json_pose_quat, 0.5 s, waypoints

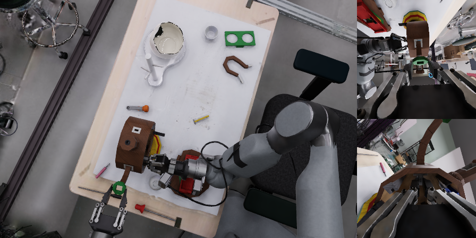R 508 -132 145, 90 44 3, 19 -45 87, 12. L 470 -47 246, 38 -81 -45, 90 43 0, 37. Camera 399 -233 1037, 8 -11 -99, -78 -62 1
{"right": {"position": [0.508, -0.132, 0.145], "rotation": [0.214, 0.507, 0.478, 0.685], "gripper": 0.012}, "left": {"position": [0.470, -0.047, 0.246], "rotation": [0.444, 0.457, 0.719, -0.278], "gripper": 0.037}}

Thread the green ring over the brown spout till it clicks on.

{"right": {"position": [0.505, -0.125, 0.150], "rotation": [0.214, 0.507, 0.477, 0.686], "gripper": 0.000}, "left": {"gripper": 0.000}}
